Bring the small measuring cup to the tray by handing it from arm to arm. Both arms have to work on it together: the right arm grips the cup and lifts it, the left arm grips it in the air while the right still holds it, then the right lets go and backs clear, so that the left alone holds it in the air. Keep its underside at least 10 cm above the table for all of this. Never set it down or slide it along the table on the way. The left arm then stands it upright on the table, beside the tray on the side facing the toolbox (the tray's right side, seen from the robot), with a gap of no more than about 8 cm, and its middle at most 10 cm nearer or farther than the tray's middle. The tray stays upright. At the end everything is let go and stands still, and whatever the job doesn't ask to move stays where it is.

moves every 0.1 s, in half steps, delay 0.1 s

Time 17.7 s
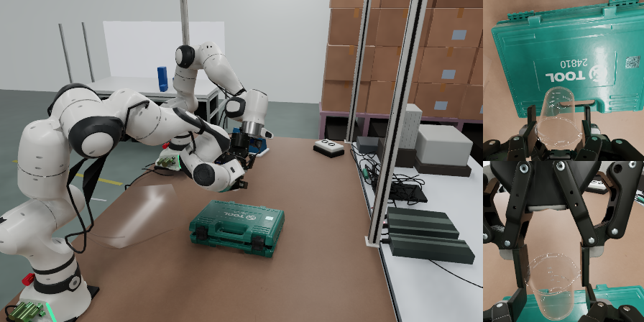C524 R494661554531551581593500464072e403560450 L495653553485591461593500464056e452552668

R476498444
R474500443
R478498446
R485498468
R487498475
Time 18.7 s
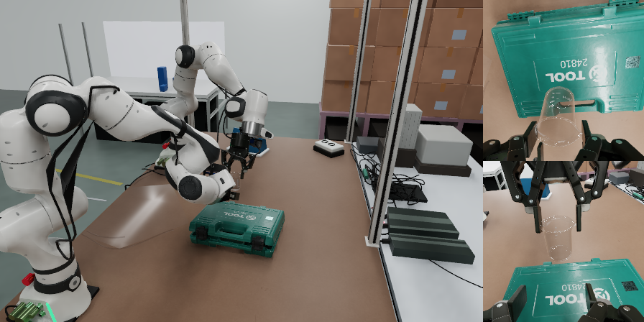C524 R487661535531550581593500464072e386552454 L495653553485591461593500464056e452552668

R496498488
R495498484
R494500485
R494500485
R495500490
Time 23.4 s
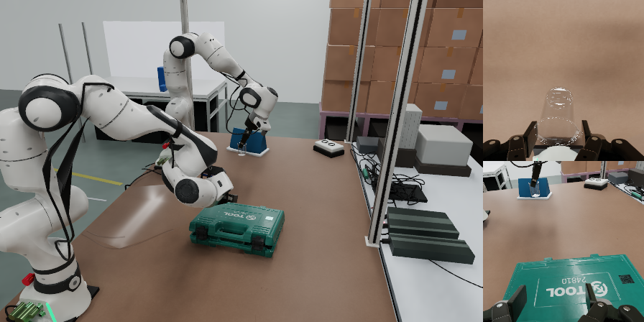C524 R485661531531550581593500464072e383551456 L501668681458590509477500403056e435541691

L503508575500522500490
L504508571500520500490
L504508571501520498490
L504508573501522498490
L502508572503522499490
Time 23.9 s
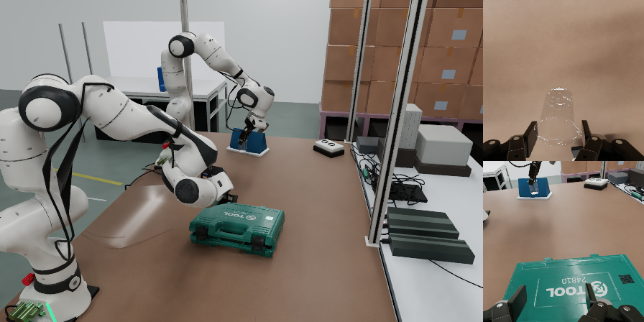C524 R485661531531550581593500464072e383551456 L503671699461591517458499409056e432540693

L502508572502520501490
L502508570500514500490
L502506570501508498490
L504508573
L503512568
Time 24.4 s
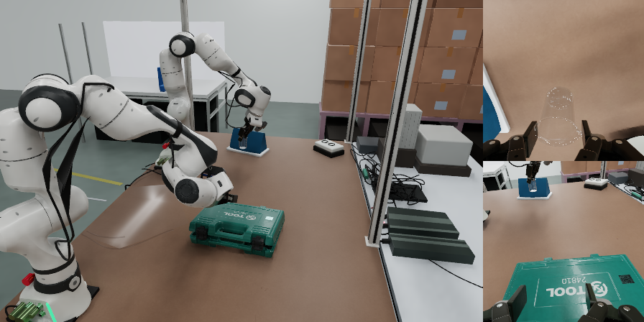C524 R485661531531550581593500464072e383551456 L503673718464591522449500414056e432540695

L504518566
L505524567
L504530564
L505534561
L505544554
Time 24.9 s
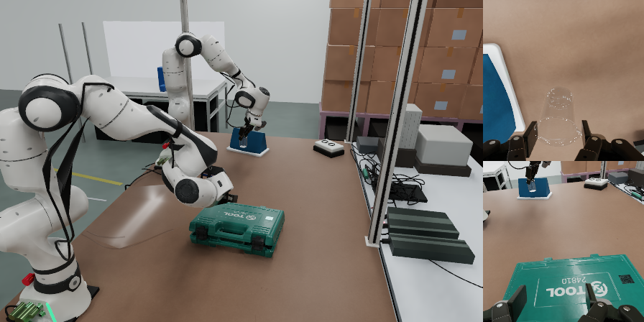C524 R485661531531550581593500464072e383551456 L504678733464591522449500414056e436540698

L505550550
L503556541
L504554533
L505536518
L504530514
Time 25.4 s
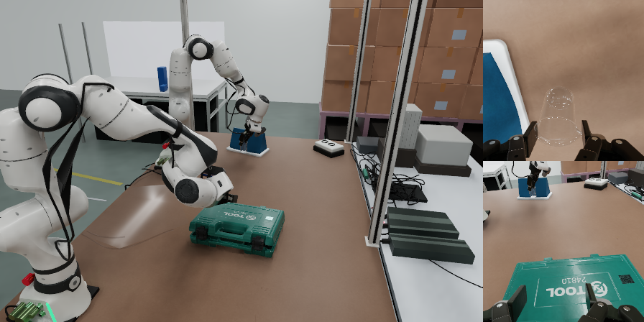C524 R485661531531550581593500464072e383551456 L504692743464591522448500414056e449544702

L503528511
L500534513
L501530509
L502512507
L503508505
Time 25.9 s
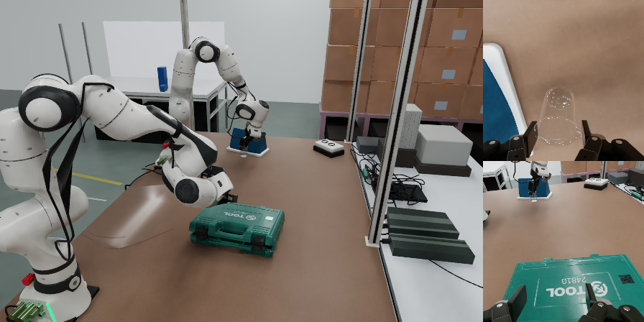C524 R485661531531550581593500464072e383551456 L505699745464591522448500414056e455547704

L500512506
L500516506
L500516506
L503510505
L503510505
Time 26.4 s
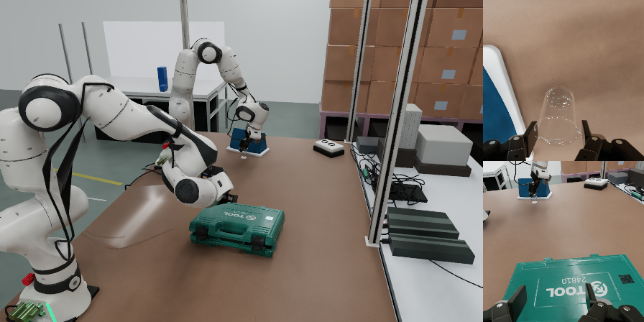C524 R485661531531550581593500464072e383551456 L505702745464591522448500414056e458548705

L501510503
L501506503
hold
hold
hold
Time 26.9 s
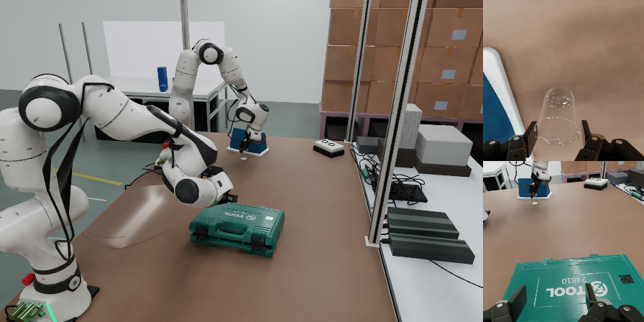C524 R485661531531550581593500464072e383551456 L505703746464591522448500414056e459549705

hold
L499500502500500500516
L499500502500500500516
L500500500500500500516
L500500500500500500510
hold
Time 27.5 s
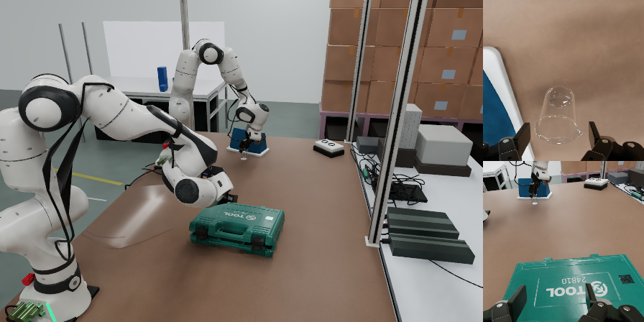C524 R485661531531550581593500464072e383551456 L505703746464591522448500414072e458549705

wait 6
L506486496
L511470493
L520446485
L525434483
L525434483
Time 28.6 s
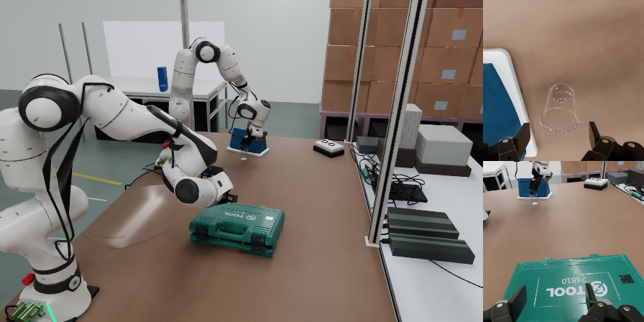C524 R485661531531550581593500464072e383551456 L509694744464591522448501414072e454546703

L524438485
L517452487
L514462490
L506484494
L503496499
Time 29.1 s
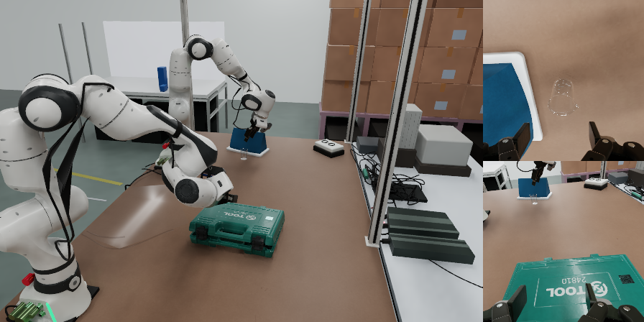C524 R485661531531550581593500464072e383551456 L513683741464591522448501414072e447544701

hold
hold
hold
hold
hold
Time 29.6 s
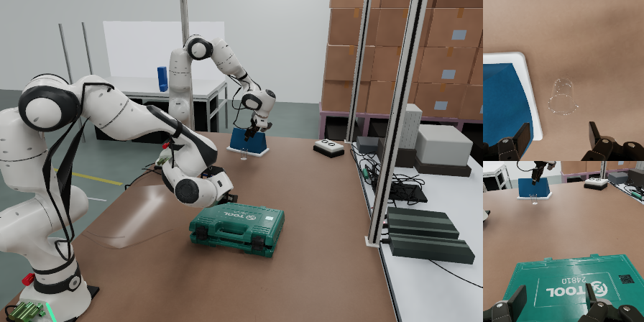C524 R485661531531550581593500464072e383551456 L513682741464591522448500414072e447544701

hold
hold
hold
hold
hold
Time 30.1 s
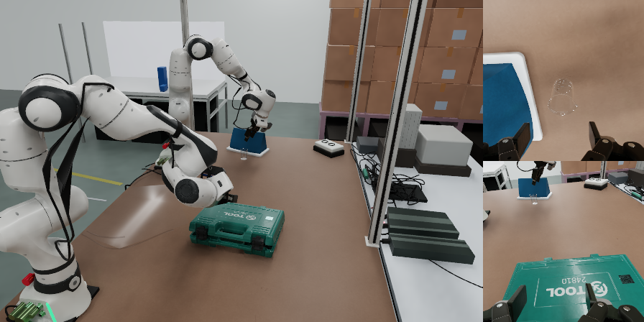C524 R485661531531550581593500464072e383551456 L513683741464591522448500414072e447544701

hold
hold
hold
hold
hold
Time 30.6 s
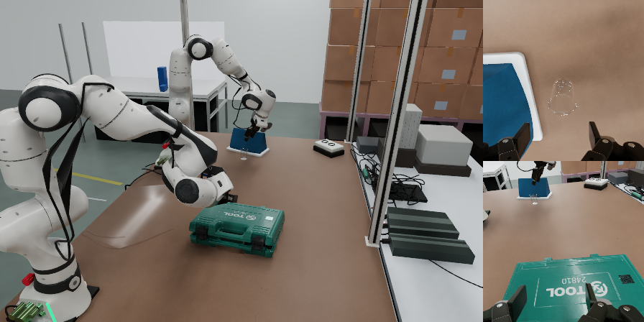C524 R485661531531550581593500464072e383551456 L513683741464591522448500414072e447544701

done
